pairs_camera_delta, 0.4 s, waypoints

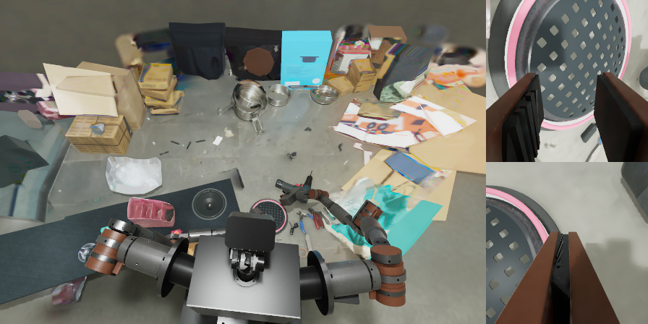R 252 223 1620, -45 18 88, 74 -47 48, 0. L 82 340 1509, 40 13 91, 58 -80 -14, 28. Camera 1540, 2 -57 -82

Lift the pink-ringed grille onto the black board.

R: position x=+0 y=+0 z=+0 rotation rx=-0.4 ry=+0.3 rz=-0.1 | L: position x=-1 y=+6 z=+7 rotation rx=+0.5 ry=+0.1 rz=-0.1 grip=-1
